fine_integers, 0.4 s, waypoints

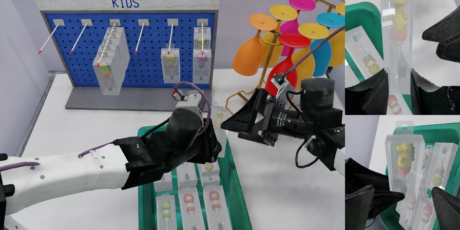R 288 -126 215, 53 76 -37, 28 -57 -78, 81. L 265 -70 181, 69 -57 -46, -38 -81 44, 29. Camera -122 -4 751, 65 5 -76, 2 -100 -4
28833,-12583,21541,-20313,259,-7752,8115,26479,-6956,18070,22628,-2008,11427,2882

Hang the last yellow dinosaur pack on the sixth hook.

31240,-9304,19821,-20247,313,-8011,8178,26479,-6956,18070,22628,-2008,11427,1621
